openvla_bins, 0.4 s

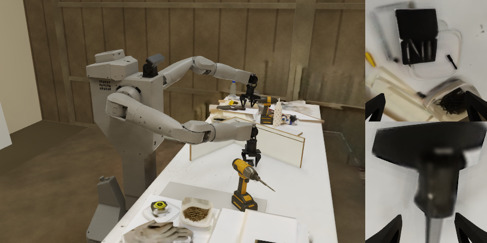R 401 258 1897, 0 98 21, 100 1 -3, 59. L 500 -118 2479, -11 95 28, -86 5 -50, 89. Base. Camera 920, 0 -94 -34

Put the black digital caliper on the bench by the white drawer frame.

129 137 130 128 129 128 129 128 128 128 128 128 128 253 128 128 128
